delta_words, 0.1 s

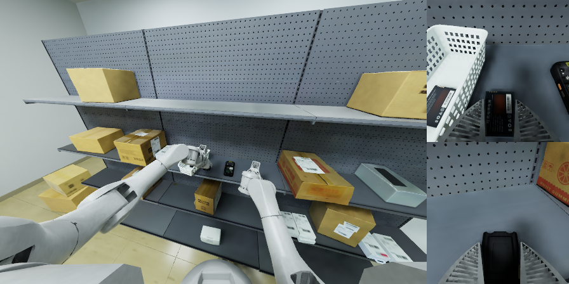R 276 570 596, 39 59 71, 88 -1 -48, 56. L -41 551 696, 19 71 68, 96 0 -27, 43. Base. Camera 592, 0 46 89, 100 0 0

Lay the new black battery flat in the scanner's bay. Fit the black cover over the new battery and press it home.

R left 1 up 8 away 2 ccw 1 close 11 L right 15 up 20 away 1 tipaway 1 tipright 1 close 10 B500500500
